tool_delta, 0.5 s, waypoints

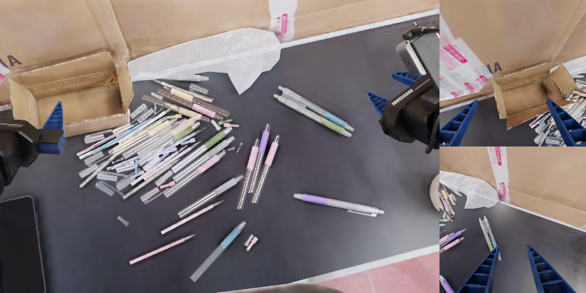R 232 684 283, -33 75 58, 81 -9 58, 41. L -272 678 251, 6 62 78, 100 -3 -6, 101. Camera 822, 0 96 28, 100 0 0

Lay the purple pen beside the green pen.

R406401511531440437484
